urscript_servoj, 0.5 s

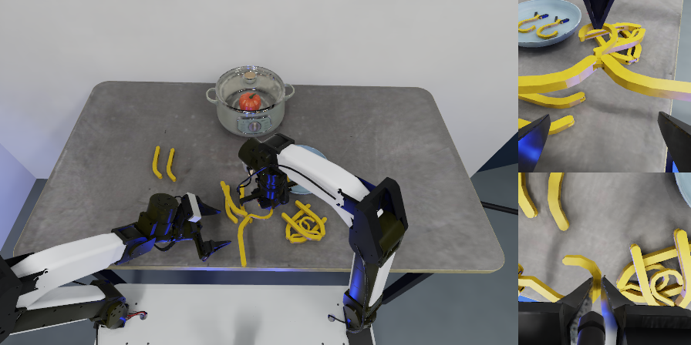R joints 41 102 87 -74 2 21, 252 -86 111, -2 -1 -100, 37 -93 0, 6. L joints -39 66 23 9 25 17, 198 44 99, 29 -81 -52, -94 -35 2, 88. Camera -151 -42 852, 57 -1 -82, 0 -100 2
servoj([0.7240, 1.7738, 1.5119, -1.2898, 0.0299, 0.3743]) # right
rq_move(239) # right
servoj([-0.6875, 1.1499, 0.3945, 0.1629, 0.4374, 0.2897]) # left
rq_move(2) # left

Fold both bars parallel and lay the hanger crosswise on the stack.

servoj([0.7238, 1.7708, 1.5074, -1.2840, 0.0365, 0.3804]) # right
rq_move(255) # right
servoj([-0.8103, 1.4281, 0.5675, 0.3223, 0.3186, 0.2080]) # left
rq_move(0) # left
